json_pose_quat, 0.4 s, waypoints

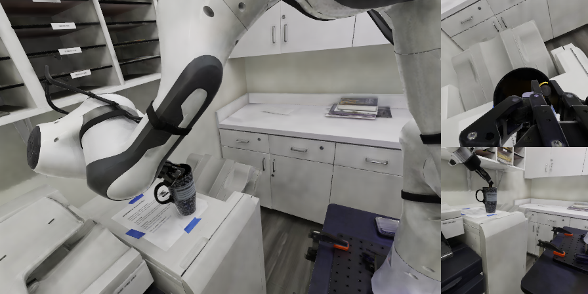R 565 22 184, -2 -79 -61, -90 27 -33, 17. Camera 158 400 510, 49 -74 -45, -86 -49 -13
{"arm": {"position": [0.565, 0.022, 0.184], "rotation": [0.245, 0.476, -0.759, 0.369], "gripper": 0.017}}

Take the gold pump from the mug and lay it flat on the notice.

{"arm": {"position": [0.551, 0.033, 0.358], "rotation": [0.246, 0.478, -0.759, 0.367], "gripper": 0.000}}
